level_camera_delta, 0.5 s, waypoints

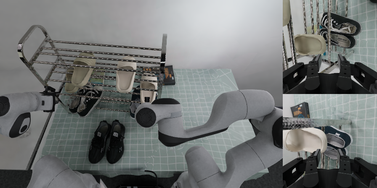R 19 791 426, 3 83 55, -5 55 -83, 36. L -478 762 483, 8 79 61, -9 61 -78, 36. Camera 1091, -1 83 55, 100 1 0

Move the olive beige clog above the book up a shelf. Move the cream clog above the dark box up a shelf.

R500504504504500499499 L502539537504506500501
